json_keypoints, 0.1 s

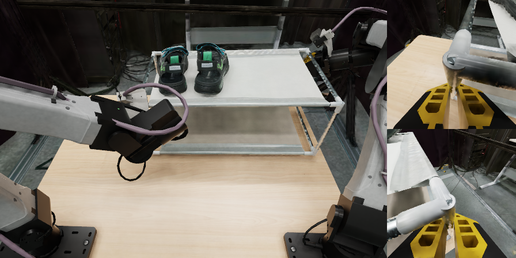R 515 -342 144, 40 81 -43, 90 -44 2, 7. L 257 129 121, 83 20 -52, 26 -97 3, 8. Camera -163 -26 548, 69 4 -72, 3 -100 -2
{"right": {"points": [467.2, -439.1, 196.3, 503.4, -336.6, 143.9, 527.5, -348.3, 144.4]}, "left": {"points": [157.4, 104.3, 183.0, 260.5, 115.2, 121.0, 253.4, 142.0, 120.2]}}

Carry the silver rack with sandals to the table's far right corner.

{"right": {"points": [467.7, -442.8, 174.9, 504.4, -336.5, 131.7, 522.6, -344.8, 131.4]}, "left": {"points": [152.9, 103.1, 173.0, 258.6, 124.9, 119.5, 252.9, 144.1, 120.0]}}
